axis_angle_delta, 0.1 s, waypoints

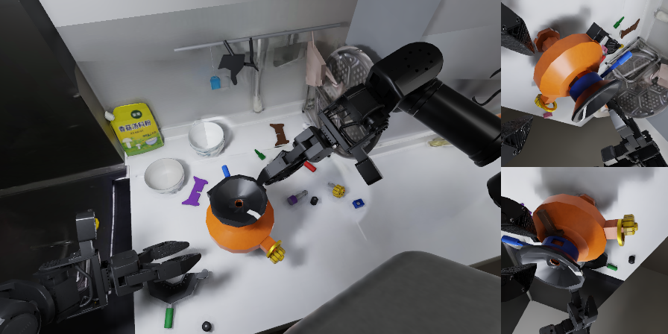R 450 -35 228, -6 77 -63, -33 58 74, 36. L 360 148 164, 17 -94 -29, -63 -33 71, 80. Camera 143 81 766, 54 -15 -83, -26 -97 0

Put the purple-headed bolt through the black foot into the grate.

right position: 0.4 -2.1 1.7; rotation: -0.46 -0.88 -0.14 0.8; gripper: 3.7
left position: 0.0 0.1 0.0; rotation: 0.81 -0.55 0.20 0.4; gripper: 7.9
